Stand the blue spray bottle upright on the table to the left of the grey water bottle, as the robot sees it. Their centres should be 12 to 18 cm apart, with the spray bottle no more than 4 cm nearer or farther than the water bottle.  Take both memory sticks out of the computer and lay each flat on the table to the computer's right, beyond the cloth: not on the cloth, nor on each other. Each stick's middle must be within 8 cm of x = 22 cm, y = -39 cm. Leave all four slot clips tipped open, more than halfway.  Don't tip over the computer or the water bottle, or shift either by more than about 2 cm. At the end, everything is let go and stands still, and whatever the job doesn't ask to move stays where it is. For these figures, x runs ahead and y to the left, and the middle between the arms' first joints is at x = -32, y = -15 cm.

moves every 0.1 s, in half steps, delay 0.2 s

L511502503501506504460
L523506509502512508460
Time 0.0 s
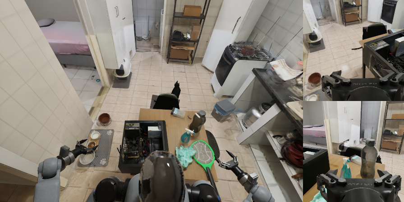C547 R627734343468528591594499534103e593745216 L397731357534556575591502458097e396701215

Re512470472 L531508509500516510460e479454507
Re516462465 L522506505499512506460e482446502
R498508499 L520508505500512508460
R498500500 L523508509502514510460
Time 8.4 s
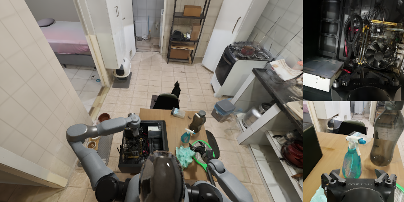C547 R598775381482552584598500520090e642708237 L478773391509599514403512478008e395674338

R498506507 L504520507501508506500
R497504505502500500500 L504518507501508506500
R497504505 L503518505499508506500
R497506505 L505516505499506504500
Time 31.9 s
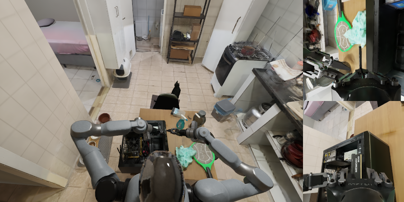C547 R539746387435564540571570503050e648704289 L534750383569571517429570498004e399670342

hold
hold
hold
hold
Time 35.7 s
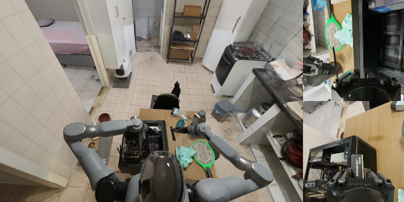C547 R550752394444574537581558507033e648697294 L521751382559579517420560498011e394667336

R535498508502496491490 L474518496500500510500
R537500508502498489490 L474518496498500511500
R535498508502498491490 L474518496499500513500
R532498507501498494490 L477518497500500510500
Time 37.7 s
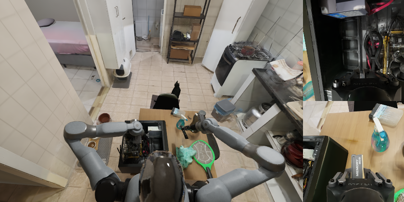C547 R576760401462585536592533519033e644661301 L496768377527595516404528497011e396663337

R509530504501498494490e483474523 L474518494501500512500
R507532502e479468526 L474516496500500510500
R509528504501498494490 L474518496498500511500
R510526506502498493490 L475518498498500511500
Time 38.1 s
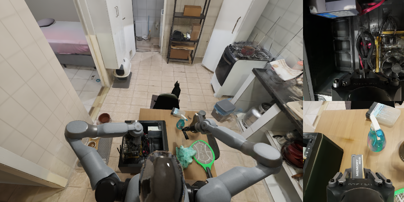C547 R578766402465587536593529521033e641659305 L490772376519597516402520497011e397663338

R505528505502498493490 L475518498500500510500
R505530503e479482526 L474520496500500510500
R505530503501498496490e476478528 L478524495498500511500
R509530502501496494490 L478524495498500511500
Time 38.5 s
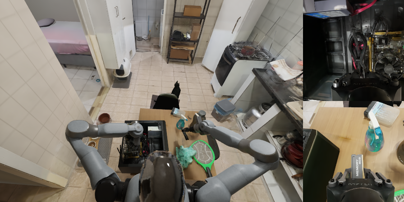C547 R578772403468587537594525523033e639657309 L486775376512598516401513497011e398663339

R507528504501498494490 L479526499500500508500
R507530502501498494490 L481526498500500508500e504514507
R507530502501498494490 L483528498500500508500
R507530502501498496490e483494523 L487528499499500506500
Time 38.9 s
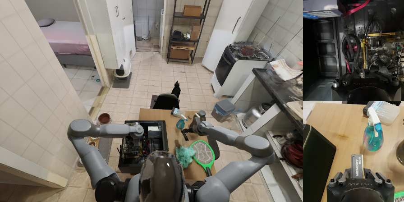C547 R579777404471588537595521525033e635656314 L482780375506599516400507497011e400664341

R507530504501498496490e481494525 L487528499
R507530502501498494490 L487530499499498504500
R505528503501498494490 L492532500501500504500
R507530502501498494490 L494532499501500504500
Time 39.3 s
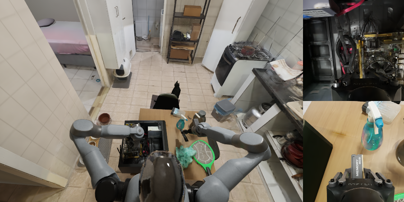C547 R580782405473589537595518526033e633656318 L480785375504599515400504497011e401666342

R507530504501498494490 L495532497499500504500
R507530504501498496490 L496530501
R507530504503498495490 L496532501
R507528502501498496490 L496532501500498502500
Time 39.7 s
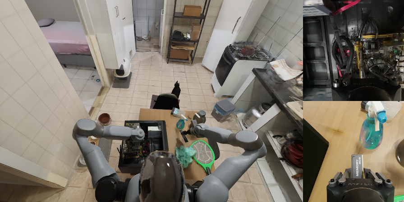C547 R581788406476590537595514528033e631658321 L479790375501599515400502498011e403669344

R504528501501498494490 L498526499
R505528505501498494490 L498522500500500502500
R505530505501498496490 L498514500
R508530506503498495490 L498506500
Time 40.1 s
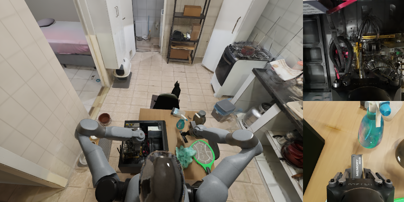C547 R581794407479590538595510530033e629661325 L479795375500599516400500497011e405671346

R507528504501498494490
R505528503501498494490
R506528507502498493490e498524509
R505530505e500528508
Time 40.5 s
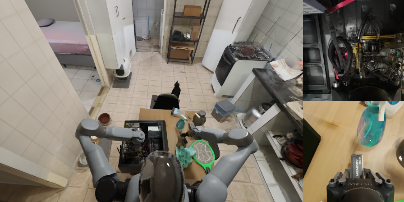C547 R582800408481590539595506531033e627664328 L479796375500599516400500497011e405671346

R505530503501498496490
R507526504
R503524505501498496490
R507526504501498496490
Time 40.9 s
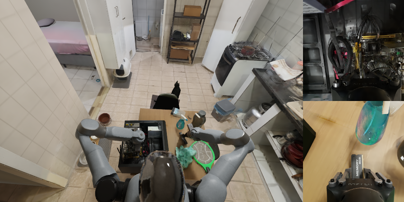C547 R583806409484591539595503533033e626668330 L479796375500599516400500497011e405671346

R505522505
R505516503501498496490
R503508503501498498514
R502504500500500500512e505508497
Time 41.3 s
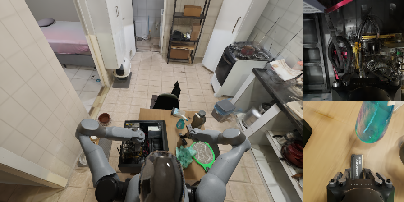C547 R584810410486591540594500534033e625670332 L478796375500599516400500497011e405671346

R504500499500500500510
R504498501
R505488497
R506478492
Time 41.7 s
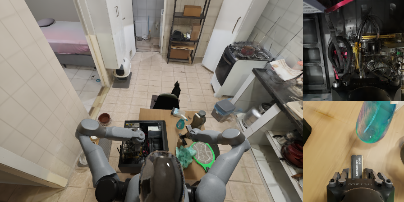C547 R583810410486591540594500534044e625671332 L478796375500599516400500497011e405671346

R505470488
R505470486
R505470488
R505472488
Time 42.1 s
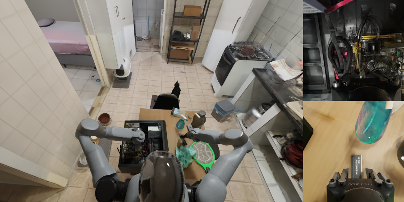C547 R584805408486591540594500534044e627668329 L478796375500599516400500497011e405671346

R505472488
R505472488e521492474
R505474488e521494474
R502476491
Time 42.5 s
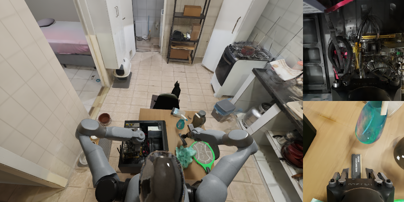C547 R585800406486591539594499534044e629665326 L478796375500599516400500497011e405671346

R501480494
R502482493
R504484493
R504484493
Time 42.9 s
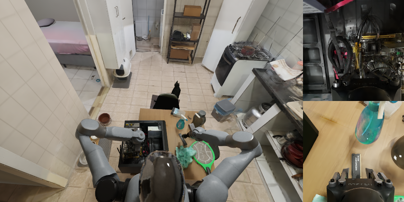C547 R585796405486591540594500534044e632663323 L478796375500599516400500497011e405671346

R502486493
R502488493
R502488493
R505488495
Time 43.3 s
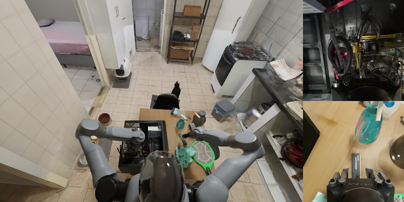C547 R586794404486591540594500534044e633662321 L478796375500599516400500497011e405671346

R503490495
R503490495
R503492495
R503490495
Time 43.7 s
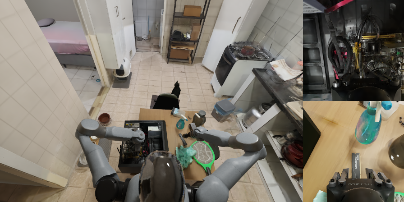C547 R586792403486591540594500534044e634661319 L478796375500599516400500497011e405671346

R503490495
R503490495
R503490495
R502490493e497486497
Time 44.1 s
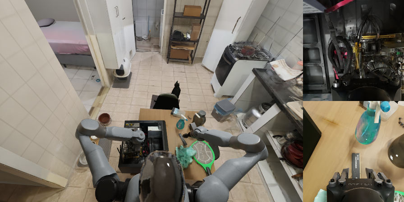C547 R586790403486591540594500534044e634660318 L478796375500599516400500497011e405671346

R503490495e496484499
R501494496
R500496498
hold
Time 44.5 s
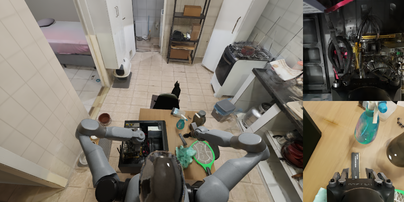C547 R587789402486591540594500534044e634658317 L478796375500599516400500497011e405671346

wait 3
L500506500
L500510500
L500514500
L502514500
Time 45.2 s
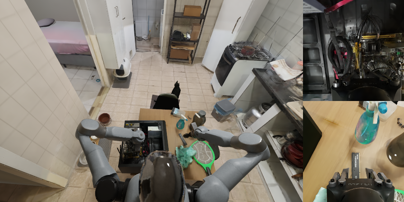C547 R587788402486591540594500534044e634657317 L478797375500599516400500497011e405672347

L500516500
L500518500
Re491492506 L500514500500500502489
Re491490506 L502506500500500502489
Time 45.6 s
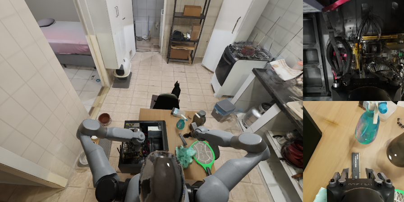C547 R587788402486591540594500534044e634657318 L478801375500599516400500497008e406673347

L500500502500500500495
hold
L500498502e507490502
L500494502e507486502
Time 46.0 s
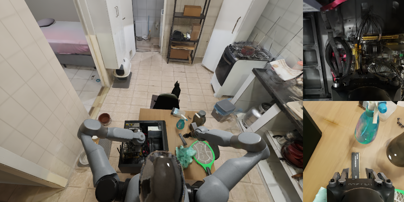C547 R587788402486591540594500534044e633656318 L478801375499599516400500497004e407673348

L500488502
L500484502
R500488500499504502506 L502474501
R500476500499506506506 L504464501
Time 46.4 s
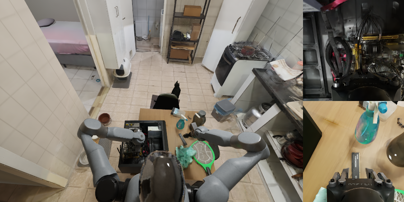C547 R587788402486591540594500534044e633656317 L478801375500599515400500497004e407672348

R500468502500506508500 L504458501
R500470500498508509500 L507464502
R500470502500508508500 L501470498
R500468502500506508500 L502468500
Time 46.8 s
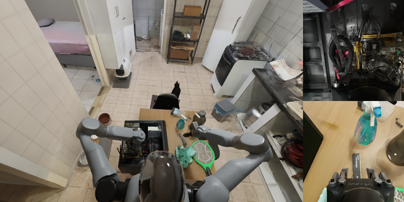C547 R587784401483590539595505530049e635655315 L479794375499599516400500497004e406669347

R500468500498506509500e502484483 L502468500
R500468502498506509500e501480485 L502468500
R502470501499506506500 L502468500
R502470501499508506500 L502468500
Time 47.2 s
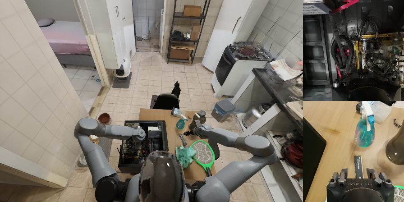C547 R586776402479590539596512525049e636652310 L479788375499599516400500497004e405666345

R502470500498508507500 L501468498
R502470500498506509500 L501468498
R502468501500506508500 L504468499
R503470503500508508500e497478486 L506468501
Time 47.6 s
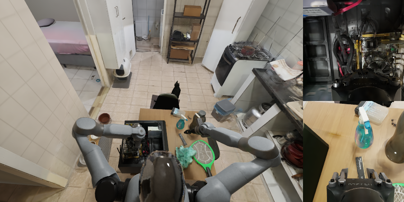C547 R586771401476589539596517521049e637650308 L479782375499599516400500497004e404663344

R500470502500508508500e491472490 L508468500500500498496
R504470499499506506500 L510470500499500496496
R502470500498506507500 L513470501501500496496
R500470500498506509500 L515472501501502494496
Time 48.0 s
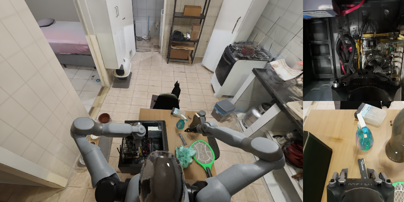C547 R586765402473588540596522516049e637647304 L481777375501599515400501497004e403661342

R498470500500508508500 L518474500501502494496
R498470500500508508500e493476489 L521476501500500492496
R493472496498506509500e488470493 L527480500502500489496
R493472496498506509500 L527482502502500489496
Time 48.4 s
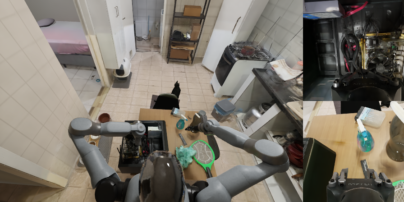C547 R585759401469586540595530510049e637645301 L485771376506599516400507497004e401660341

R488474495498504509500 L529484499500500490496
R486476493498504511500 L529484501499500488496
R482478492498504511500e492480492 L528486504501500487496
R481480490498504511500e488474495 L527488502502500489496
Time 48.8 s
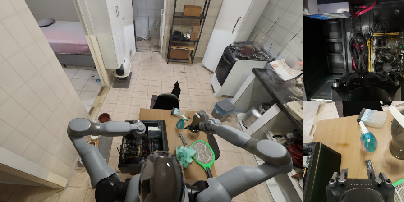C547 R583754400465585540593535507049e636641299 L490769376513598516401513497004e400660340

R481484490500504508500 L529488499500500490496
R479486491500504508500 L531488499499500488496
R474490488498502509500 L529488501501500487496
R475490490498502509500e495490497 L527488502502500489496
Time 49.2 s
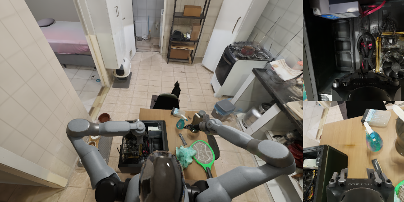C547 R578750399460582541591542504049e635639298 L495766376520597516402521497004e399660339

R473490490500502508500e493490498 L529486501500502490496
R475494490499500506500 L531486501499502488496
R472496486499500506500 L529488501501500487496
R472496488499500506500 L527488502501500487496
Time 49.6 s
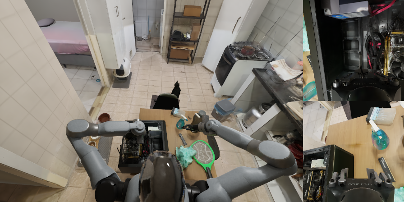C547 R573749397456580541588547503049e635638297 L501764377528595516404529498004e398662339

R470496489500500508500 L529488499499500488496
R473498490500500508500 L529488501500500490496
R472500486500500508500 L529488501500500490496
R470500487499500506500 L529488501501500487496
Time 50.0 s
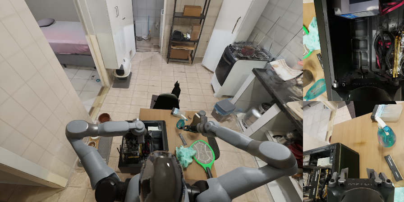C547 R568748395452578541586551502049e636638296 L506762377535592517407536497004e397663338

R470498487499500506500 L529488501501500487496e494514499
R470498489499500506500 L527488500500500490496
R470500489500500508500 L529486499499500488496
R472500486500500508500 L529486501501500487496
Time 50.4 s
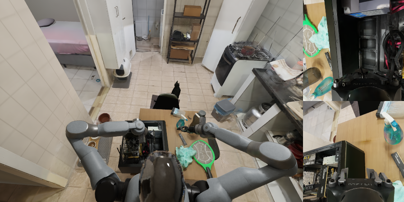C547 R562747392449576541583555502049e636639296 L512760377543589517410544498004e397665339

R472500486498500509500 L529488501501500487496
R470498487499500506500 L529488501500500490496
R470498489499500506500e516526496 L527488502500500490496
R470500487499498506500e519530495 L530486503501500487496
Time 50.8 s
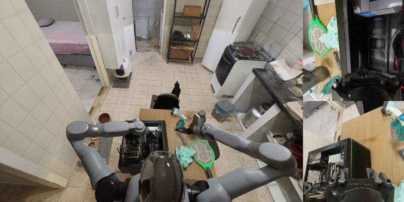C547 R557747390445573541581559502049e637641296 L518758378550585517414551497004e397667339

R470498489500500508500 L529486501501500487496
R472498488500500508500 L527488502500500490496
R483500490 L517492502501500494496
R486500491499500504500 L516492500501500494496
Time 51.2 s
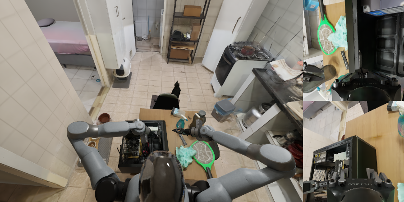C547 R551746388442570541578563502049e639644296 L523755378556581517418557498004e397668339

R482500492e512524497 L520490499500500492496
R480500493499500504500e514528497 L518490500500500492496
R482498492499500506500 L516492500501500494496
R484500494 L517492502501500494496
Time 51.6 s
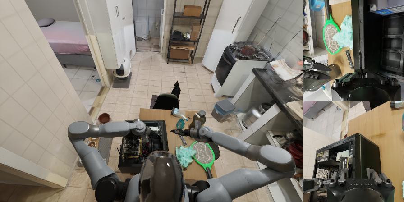C547 R547746387440569541576565502049e640647296 L526754378560578517421561497004e397669340

R484500494499500504500 L517492502501502494496
R486500493e510520498 L515492501
R488500495499500504500e511524495 L513494501501500496496
R488498495 L512494499501500494496
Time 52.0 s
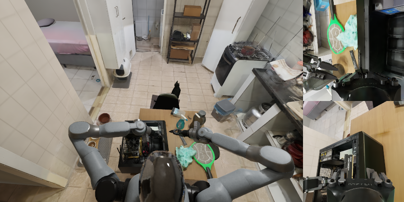C547 R544746386438567540574567502049e642649296 L529752379563576517423564498004e398670340

R490500494 L510494498
R491500496500500502500 L512494499499500496496
R491500496e508518498 L512494499
R491500496500500502500e509522496 L510494500499500496496
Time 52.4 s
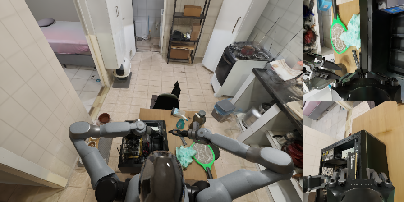C547 R543746385437566540573568502049e643652295 L531752379565574517425566498004e398670341

R491500496 L510494500
R493502496499500502500 L510494500501500496496
R495500497 L512494499
R495500497 L512494497501500496496
